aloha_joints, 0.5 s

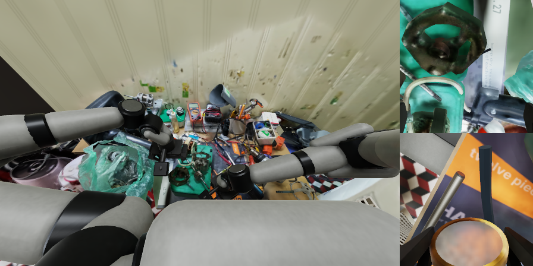R joints -50 34 -101 -119 -23 57 -54, 262 -42 34, -8 -6 -100, 85 52 -10, 52. L joints 45 118 67 -140 -1 -42 -68, 349 175 187, 2 1 -100, 2 100 1, 89. Torso joints 520. Base. Camera 68 58 631, 70 0 -72, 0 -100 0
[0.779, 2.064, 1.175, -2.443, -0.015, -0.737, -1.186, 0.99, -0.867, 0.592, -1.769, -2.079, -0.408, 0.987, -0.944, 0.58, 0.520, 0.000, 0.000, 0.000]

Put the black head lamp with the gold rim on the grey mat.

[0.779, 2.064, 1.175, -2.443, -0.015, -0.737, -1.186, 0.99, -0.865, 0.589, -1.769, -2.079, -0.413, 0.982, -0.944, 0.75, 0.520, 0.000, 0.000, 0.000]
